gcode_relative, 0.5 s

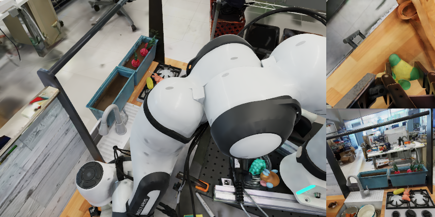R 532 307 137, -1 -1 -100, 64 77 -1, 40. Camera 286 422 1017, 25 -55 -80, -91 -41 0

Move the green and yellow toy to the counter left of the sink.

G91 G1 X-0.3 Y0.1 Z0.4 A-0.2 B0.0 C0.0 S69.7
